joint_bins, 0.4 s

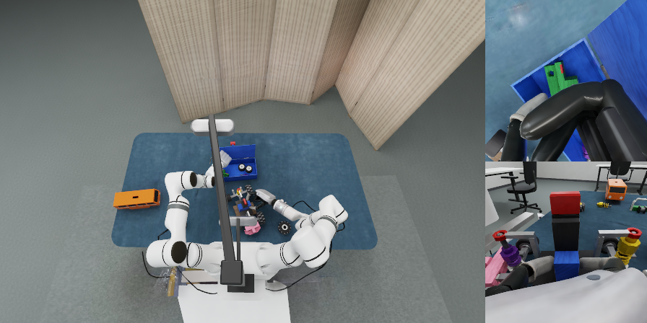R joints 38 -98 -4 -73 -93 57 35, 295 -41 83, -34 89 -32, 94 35 0, 29, tips -2 93 126, -16 119 151, -14 79 81, -30 80 71, -46 83 61. L joints -92 -95 15 -65 5 31 52, 524 110 75, -8 10 -99, 88 -47 -11, 48, tips 2 84 131, 20 129 150, 18 80 81, 34 81 71, 54 79 71. Camera -100 -13 1288, 48 0 -88, -2 -100 -1

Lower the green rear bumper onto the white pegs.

128 128 128 128 128 128 128 0 128 128 128 128 128 128 128 128 128 128 128 128 128 128 128 140 109 126 155 139 122 124 128 128 128 128 128 128 128 128 128 128 128 128 128 128 128 128
